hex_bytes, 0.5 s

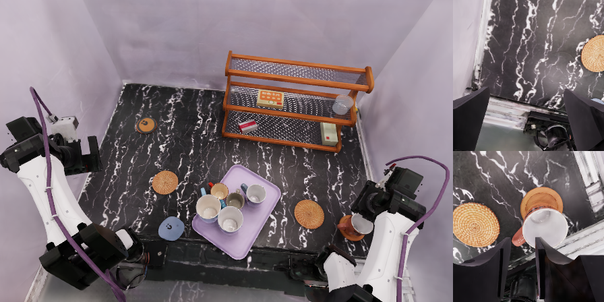R 431 747 224, 27 89 38, 82 -1 -57, 26. L -421 671 329, -9 86 50, 98 -1 18, 89. Camera 893, 1 86 50, 100 -1 0

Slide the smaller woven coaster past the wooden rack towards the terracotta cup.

75C51A6B59AC8725D542F800800800800800800001
